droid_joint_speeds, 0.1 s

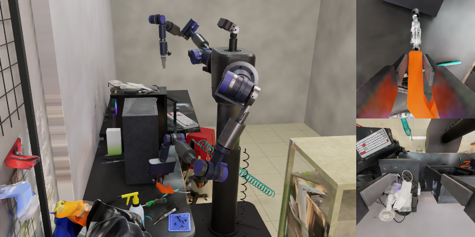R joints 87 18 -52 -108 124 114 -131, 285 -540 641, -2 2 -100, 1 100 2, 90. L joints 64 84 -28 -84 -20 75 -3, 365 80 77, 15 -21 -97, -95 -31 -8, 28. Camera 431 1775 1091, -10 -93 -34, -99 11 0

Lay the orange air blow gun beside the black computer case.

[0.00, 0.00, 0.00, 0.00, 0.00, 0.00, 0.00, 0.00, -0.30, 0.32, -0.35, 0.88, 0.19, -0.39, -0.18, 1.00]
